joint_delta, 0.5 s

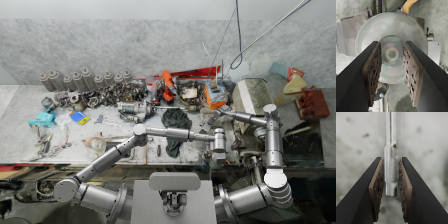R joints -22 66 -1 -59 102 43 -20, 573 -246 17, 10 18 -98, 84 -55 -1, 13. L joints -20 122 -29 -49 -87 78 -7, 260 -272 296, 0 -21 -98, -100 1 0, 20. Camera -159 18 1373, 56 0 -83, 0 -100 0

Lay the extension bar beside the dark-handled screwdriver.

R500500500500500500500487 L501500501500501498496512
